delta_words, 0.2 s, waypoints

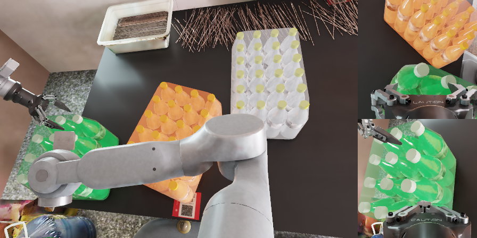R -472 601 175, -50 82 27, 86 50 9, 0. L -536 587 346, 49 85 -19, 24 -34 -91, 101. Camera 858, -18 87 46, 98 21 0

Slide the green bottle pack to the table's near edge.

R left 11 down 1 near 4 tipaway 1 ccw 1 tipleft 1 L left 1 down 4 near 4 ccw 1
